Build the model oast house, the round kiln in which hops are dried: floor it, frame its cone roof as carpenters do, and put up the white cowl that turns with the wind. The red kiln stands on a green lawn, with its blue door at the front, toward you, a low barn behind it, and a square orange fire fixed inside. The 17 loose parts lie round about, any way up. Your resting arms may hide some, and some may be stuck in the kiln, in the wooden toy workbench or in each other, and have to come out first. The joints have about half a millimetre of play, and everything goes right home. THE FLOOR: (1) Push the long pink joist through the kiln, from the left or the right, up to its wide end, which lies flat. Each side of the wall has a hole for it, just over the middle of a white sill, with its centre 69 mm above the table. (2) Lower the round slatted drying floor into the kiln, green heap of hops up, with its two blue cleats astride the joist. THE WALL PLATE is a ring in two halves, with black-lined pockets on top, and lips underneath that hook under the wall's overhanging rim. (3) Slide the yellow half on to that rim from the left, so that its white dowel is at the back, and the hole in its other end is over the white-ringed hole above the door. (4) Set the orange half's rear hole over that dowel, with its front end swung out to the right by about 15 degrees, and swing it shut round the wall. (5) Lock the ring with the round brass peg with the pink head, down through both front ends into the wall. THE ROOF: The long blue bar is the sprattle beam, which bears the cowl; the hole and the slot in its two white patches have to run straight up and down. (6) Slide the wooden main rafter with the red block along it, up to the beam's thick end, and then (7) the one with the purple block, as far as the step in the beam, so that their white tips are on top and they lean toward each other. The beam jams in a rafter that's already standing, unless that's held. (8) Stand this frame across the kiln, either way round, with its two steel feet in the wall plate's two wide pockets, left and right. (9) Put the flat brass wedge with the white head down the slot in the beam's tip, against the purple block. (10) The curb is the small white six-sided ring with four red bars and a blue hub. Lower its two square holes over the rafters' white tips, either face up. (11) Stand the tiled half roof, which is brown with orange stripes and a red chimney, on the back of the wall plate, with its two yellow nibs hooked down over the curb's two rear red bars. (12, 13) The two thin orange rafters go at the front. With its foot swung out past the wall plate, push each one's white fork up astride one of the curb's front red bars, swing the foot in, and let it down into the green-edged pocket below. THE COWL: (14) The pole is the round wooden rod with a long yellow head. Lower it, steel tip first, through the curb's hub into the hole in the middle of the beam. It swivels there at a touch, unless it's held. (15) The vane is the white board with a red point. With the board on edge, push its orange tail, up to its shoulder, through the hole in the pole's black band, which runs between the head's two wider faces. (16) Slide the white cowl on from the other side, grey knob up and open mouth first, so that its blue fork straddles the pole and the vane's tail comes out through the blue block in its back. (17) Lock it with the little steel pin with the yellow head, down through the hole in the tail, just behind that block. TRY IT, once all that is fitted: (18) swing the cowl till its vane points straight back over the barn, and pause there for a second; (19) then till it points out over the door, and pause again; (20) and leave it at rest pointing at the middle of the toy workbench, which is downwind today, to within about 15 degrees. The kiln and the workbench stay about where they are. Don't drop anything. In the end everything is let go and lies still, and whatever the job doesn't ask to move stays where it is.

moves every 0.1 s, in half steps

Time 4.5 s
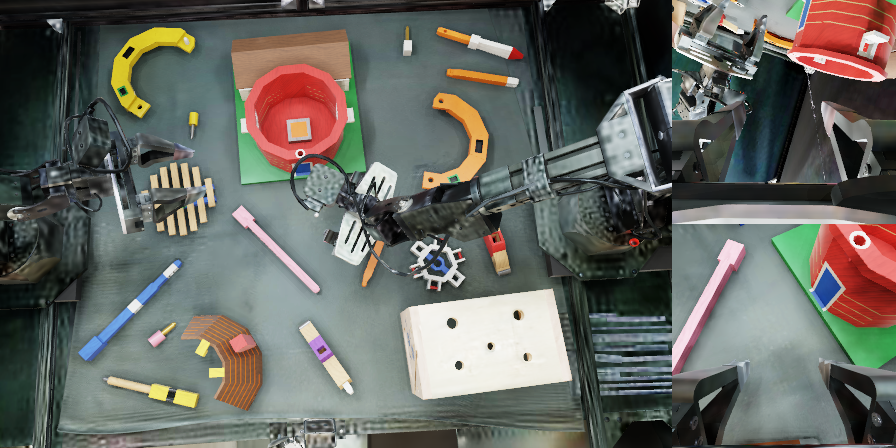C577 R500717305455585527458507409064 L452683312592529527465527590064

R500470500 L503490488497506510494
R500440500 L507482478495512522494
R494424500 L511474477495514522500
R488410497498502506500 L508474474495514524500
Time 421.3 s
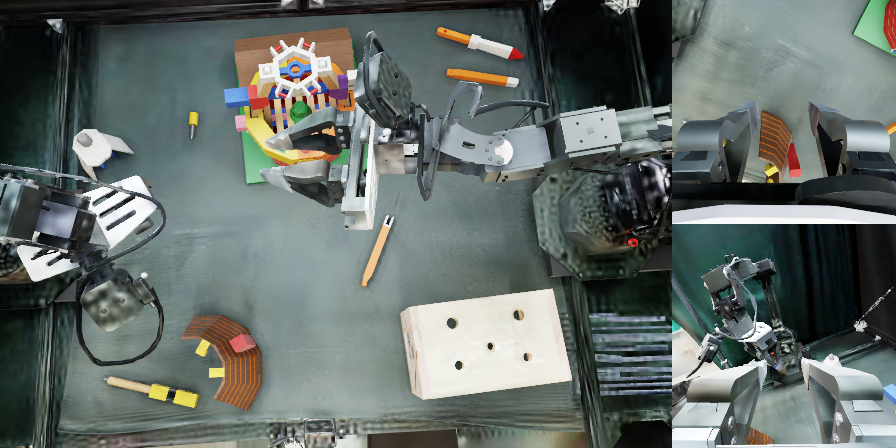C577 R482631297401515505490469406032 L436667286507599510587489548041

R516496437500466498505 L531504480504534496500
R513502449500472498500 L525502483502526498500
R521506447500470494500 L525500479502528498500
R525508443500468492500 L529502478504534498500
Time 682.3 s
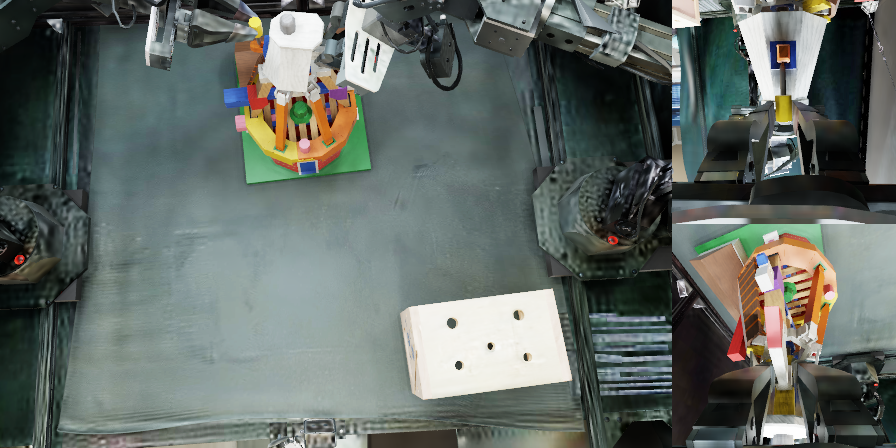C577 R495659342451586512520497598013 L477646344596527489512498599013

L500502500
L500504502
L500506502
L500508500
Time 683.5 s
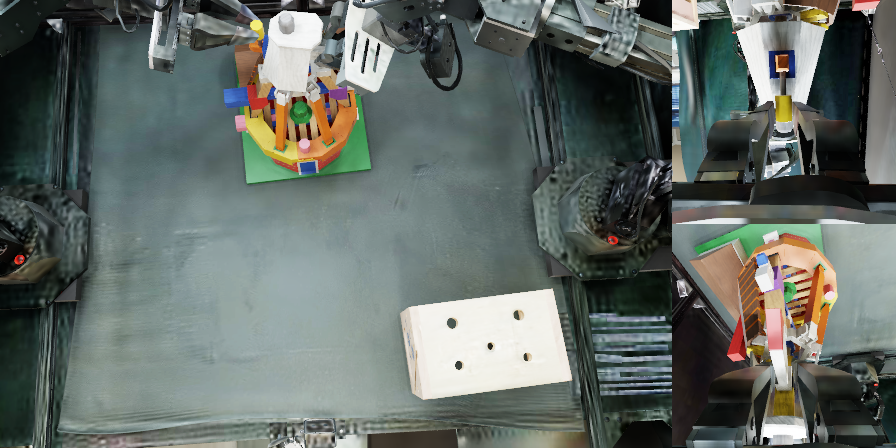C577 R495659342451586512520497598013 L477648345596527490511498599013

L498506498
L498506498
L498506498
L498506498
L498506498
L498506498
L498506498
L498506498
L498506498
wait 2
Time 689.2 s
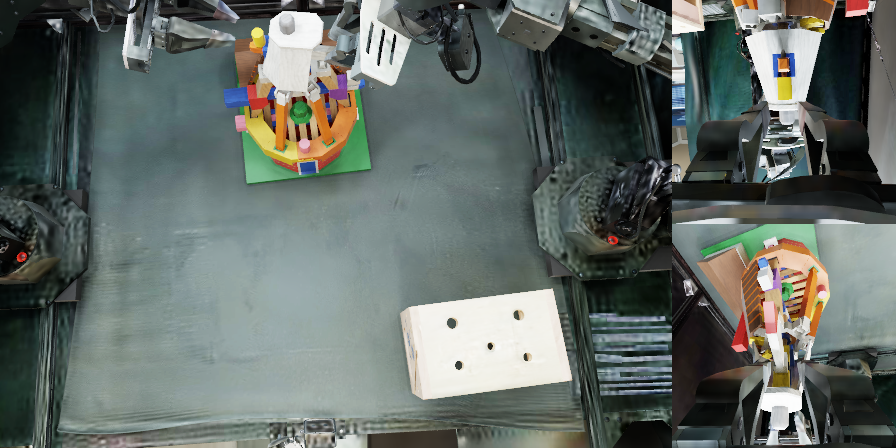C577 R499650339451587512518497598024 L469646345596526489513496599022

R518432497516472495500 L476448428504520504500
R512452501518468493500 L489462407499526510506
R508466502514472495500 L494476403497528514506
R506478504512476493500 L491490411497524516500
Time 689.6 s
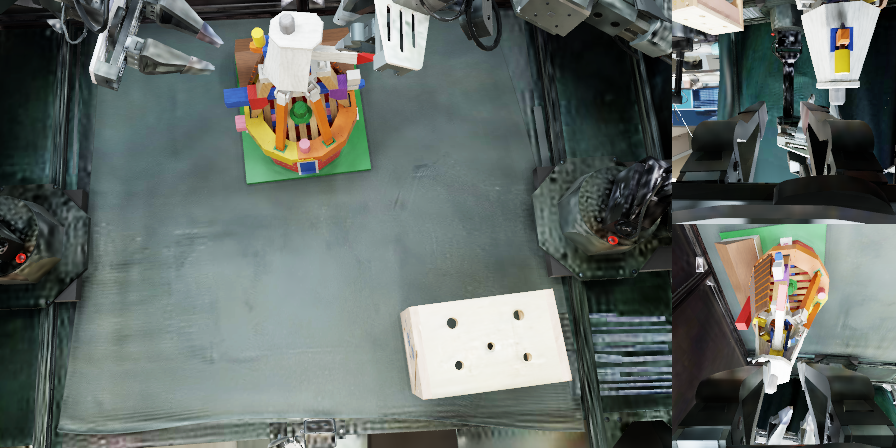C577 R501641338452587512499486599024 L466641330592532475526498596027

R506484506514476493500 L487500415497522520500
R506492506514474493500 L481506417495522524500
R504496506512476493500 L480508427495520522500
R504496506512476493500 L476514426497518524500
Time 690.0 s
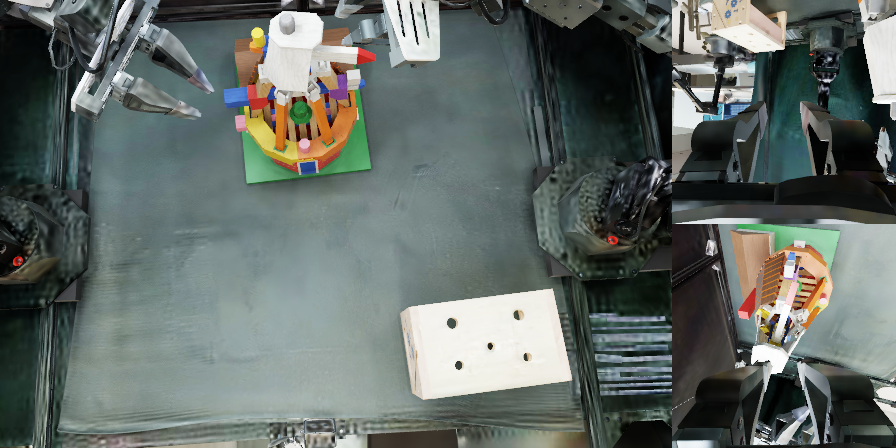C577 R502637338452587512483478596024 L463642316583542463538506592027

R504498508514474493500 L470516428496516528500
R502502508512478493500 L474516438499514524500
R504502508512476493500 L467520440498514528505
R504502508515472491500 L461524440498512532505
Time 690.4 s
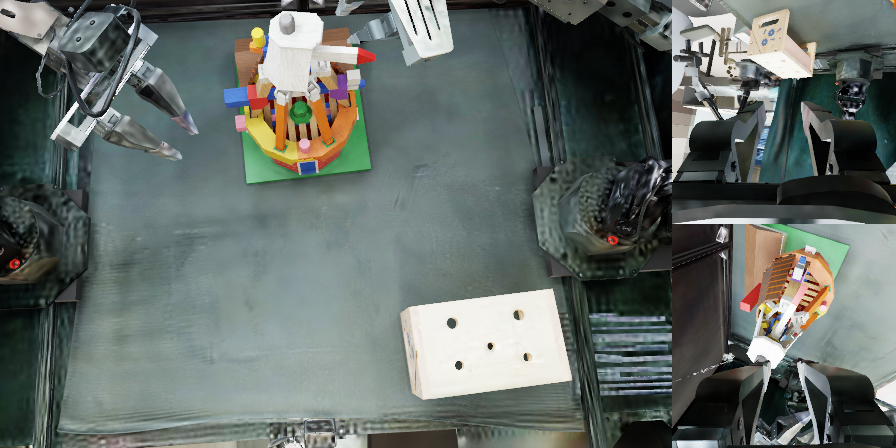C577 R503635337453588511466470589024 L457645305571555456543515589030

R504506508512478493500 L467520450498510526500
R502506508512476493500 L461522454502508528500
R504506508514472493500 L453526453502508534500
R501506510512478493500 L462520464502506526500
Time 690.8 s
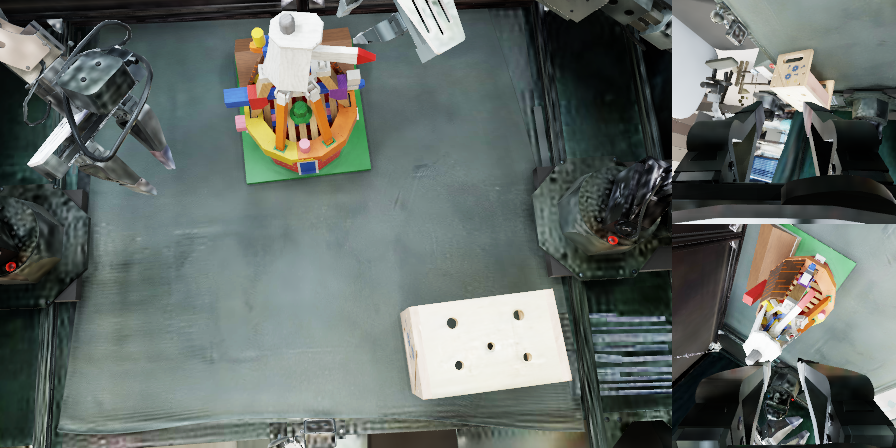C577 R504634337454588511451464580024 L450649296558566453544524587032

R502506508512476493500 L456522465504504528500
R504506508517470491500 L446526467506502534500
R502508508510478493500 L459522474504502526500
R502510508512478493500 L455522477508500529500
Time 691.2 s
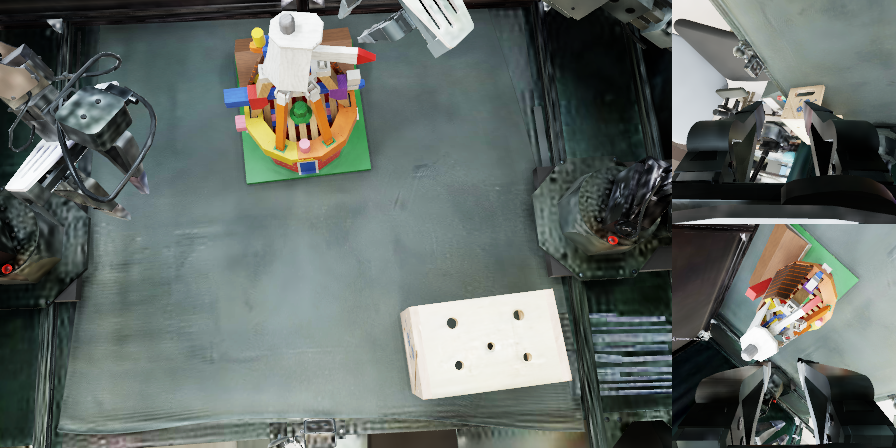C577 R505634336455588511438460568024 L442652291545577454540529587032

R501510510515472491500 L445528481512496535500
R503510510519466491500 L433530482516496539506
R504510508519464491500 L431530488518494541506
R504512508519462489500 L430528498520488539505
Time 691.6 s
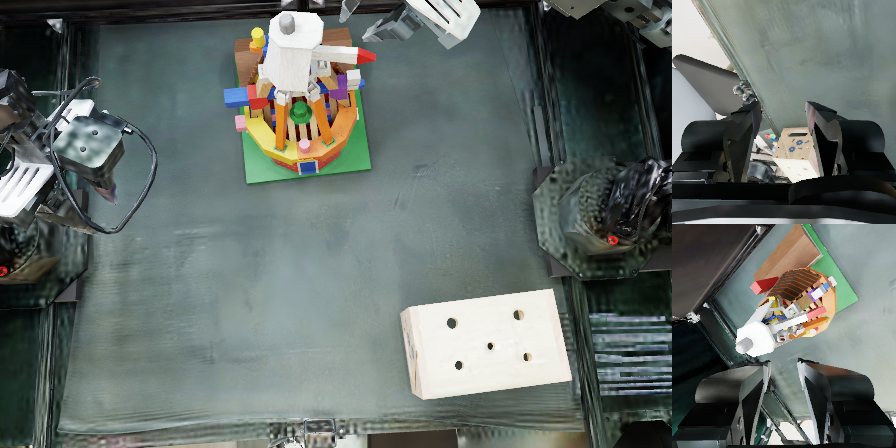C577 R505634336456589511426456551024 L432656288531587462530529591036

R506510508519462489500 L432524502522486537500
R504512508519462491500 L433520510526484534500
R503514510519464491500 L433522516526482534500
R503514510519464491500 L437518522528480530500
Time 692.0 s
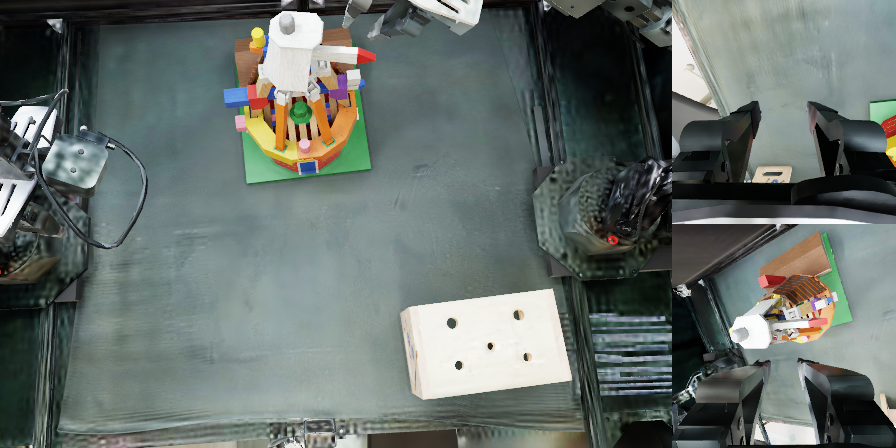C577 R506634336457590511413455522024 L419658289514597479513519597038

R503514510517462489500 L438516526530478528500
R504516508517462489500 L442512531533476524500
R503516510517464489500 L446512533533476522500
R503516510517464491500 L467510524523484515500
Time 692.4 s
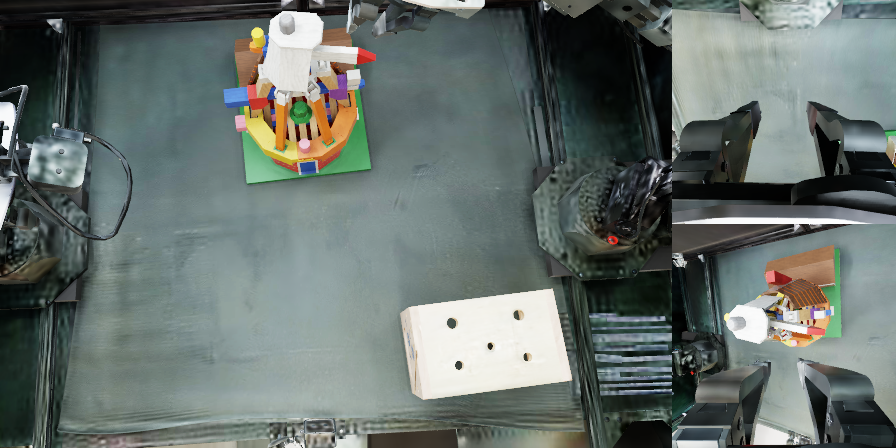C577 R507635336459590511409459495024 L410658293504600497497503600038

R503516510517462491500 L483508515512494509500
R503516510517462491500 L494510508504498506500
R503518510517462489500 L496510506
R503520512517464489500 L498510506
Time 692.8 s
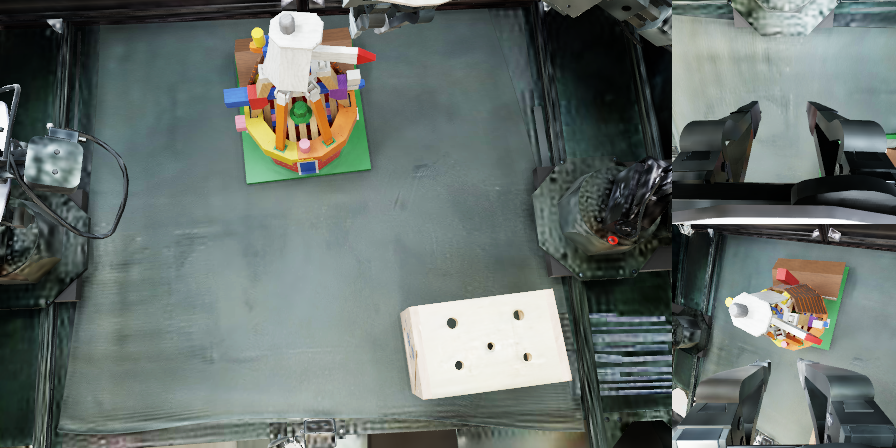C577 R508636336460591511412465467024 L409658294503600500496500600038

R503520512517464489500 L500510506
R503520510515462491500 L500510506
R503522510515462489500 L500508504
R504522508515462489500 L500508504
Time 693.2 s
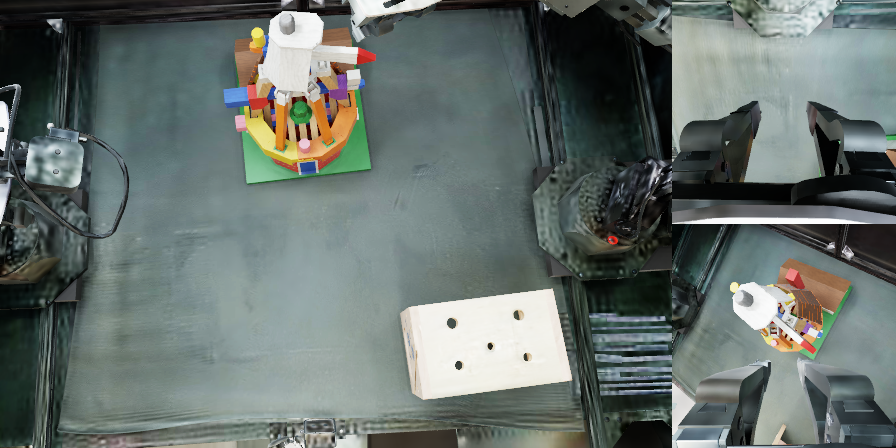C577 R509636337461591511422473443024 L408659294502600500496500600038

R503524510515462489500 L500508504
R503526510515462489500 L500508504
R503526510515462489500 L500508504
R503526510515462489500 L500508504
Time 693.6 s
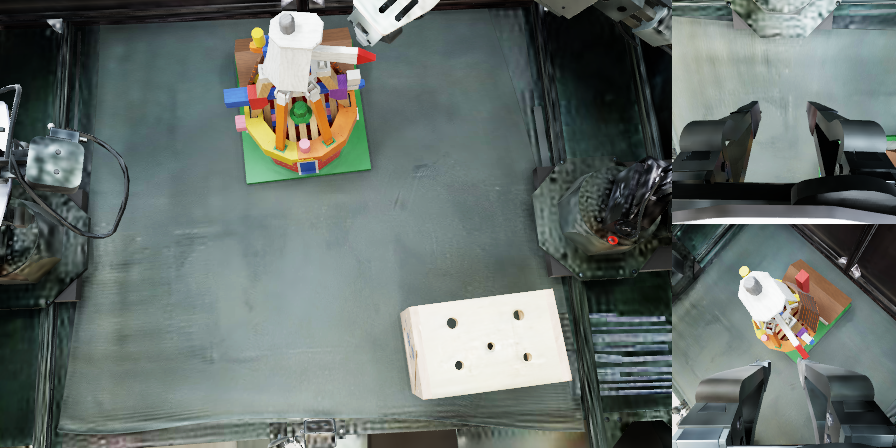C577 R509637337462592511436483425024 L408659294502600500496500600038

R503524510515462489500 L500506504
R503526510513464489500 L500504502
R503526510513462489500
R503526510513462487500
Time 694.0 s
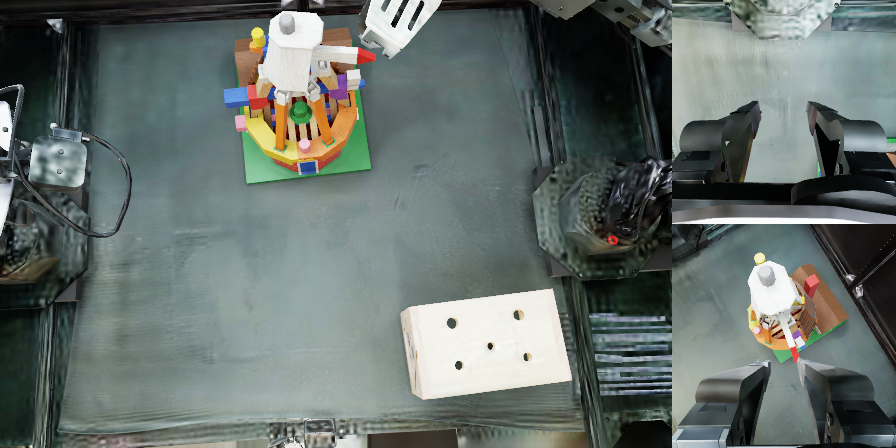C577 R510638338463592511457494410024 L408659294501600500495500600038

R503524510513462487500
R503522510513462489500
R502520508513462491500
R499526510509472490500
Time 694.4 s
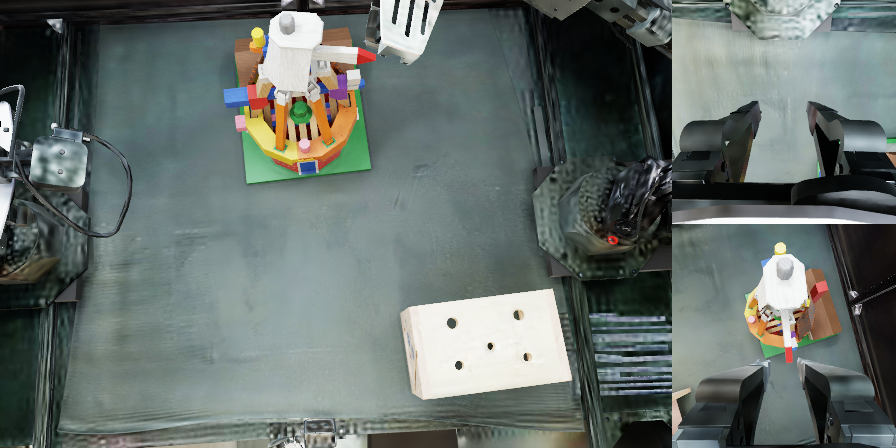C577 R510640338465593511483505402024 L408659294501600500495500600038

R497532510504484492500
R496530508502492494500
R496530508
R494532508
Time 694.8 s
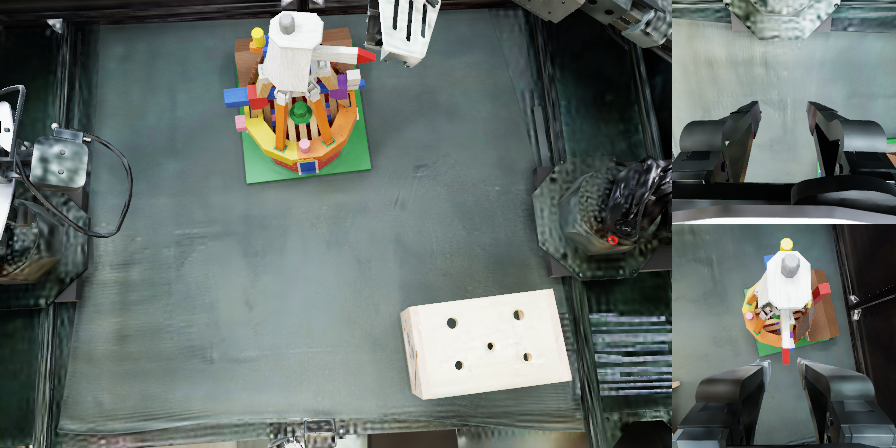C577 R510642339466593511489508401024 L408660294500600500495500600038

R492534506
R494534506
R496526506
R498522504
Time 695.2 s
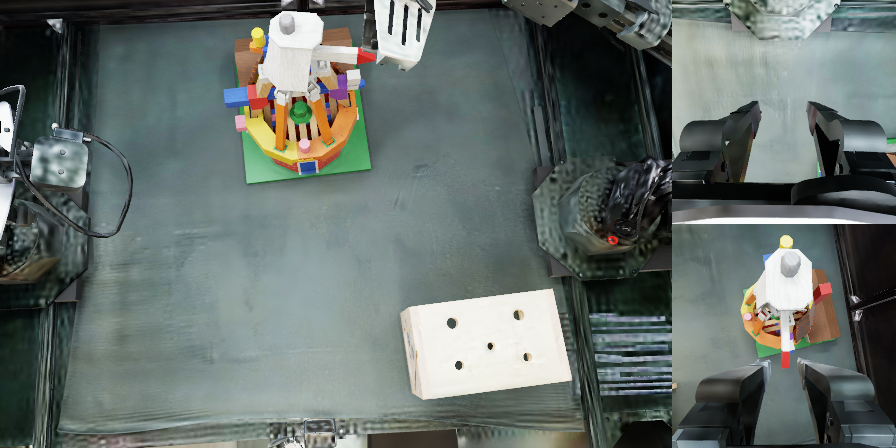C577 R509644339466593511489508401024 L408660294500600500495500600038

R498520504
R498520502
R498518504
R498518502
R500518502
R500518502
R498516502
R498516504
R498516502
R498516502
R498516502
R498516502
R498516502
R498516502
R498516502
R498516502
R494528504
R490538505
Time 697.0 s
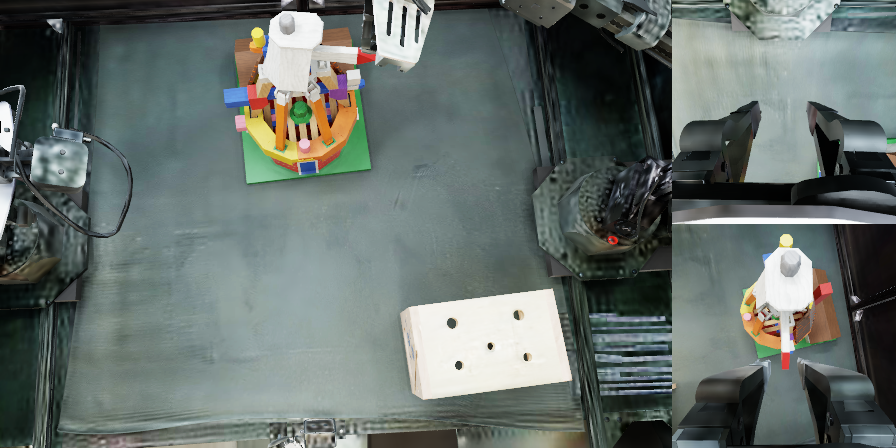C577 R509645340466593512489508401024 L408660294500600500495500600038

R488546507
R488548507
R488550507498498496500
R488550507
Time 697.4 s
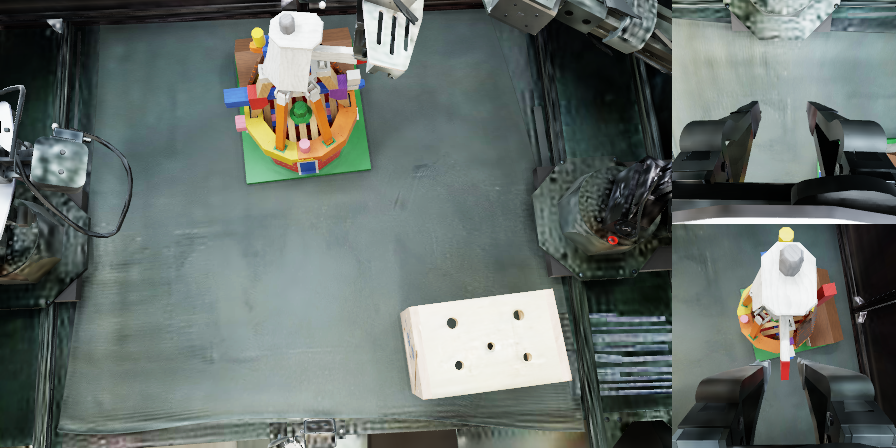C577 R507651340466593511489508401024 L408660294500600500495500600038

R490550505
R490550507
R491542510500494496500
R495536512502488496500
